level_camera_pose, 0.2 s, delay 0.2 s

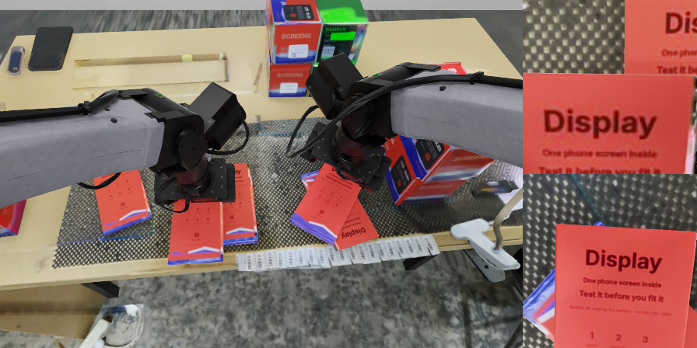R 155 482 322, 9 96 28, 87 6 -50, 93. L -102 498 274, -5 97 22, 100 3 7, 82. Camera 555, 2 84 54, 100 -2 0
R539621331509596528587506450093 L474625319495597522600503507082

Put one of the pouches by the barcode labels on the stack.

R539617332507594533586512450094 L478622320500596528600499504076
